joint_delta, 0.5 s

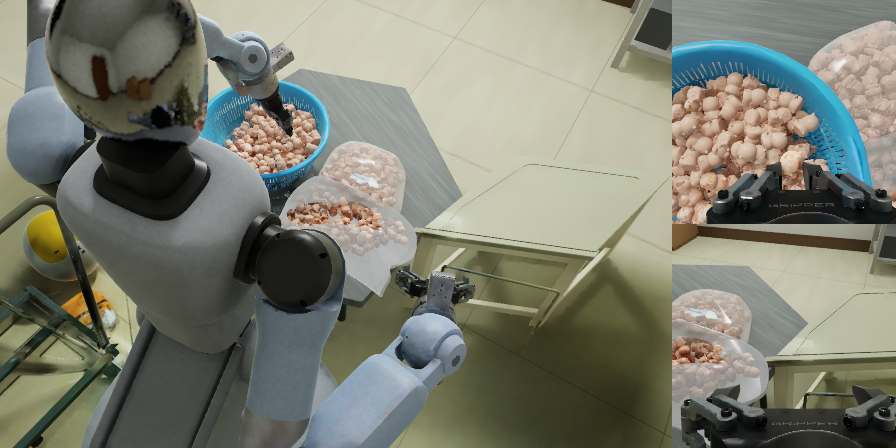R joints -113 77 72 135 18 -31 -38, 296 -339 213, 79 20 -59, 25 -97 1, 103. L joints -47 -55 103 -98 -135 31 -29, 527 133 164, 27 -12 -96, -42 -91 0, 20. Camera -345 -422 1263, 51 24 -82, 45 -89 1

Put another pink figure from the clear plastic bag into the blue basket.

L527533560563560471582485
